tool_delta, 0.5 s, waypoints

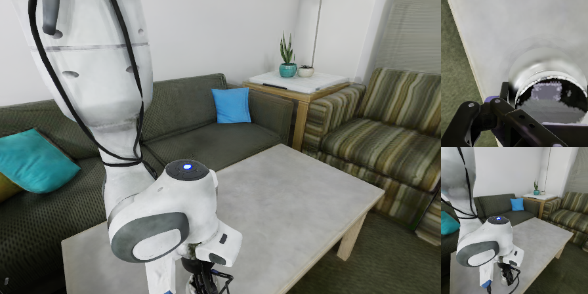R -55 543 294, 0 100 0, -37 1 93, 81. Camera 616, -1 48 88, 100 2 0

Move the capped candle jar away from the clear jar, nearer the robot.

R523490518500498524490
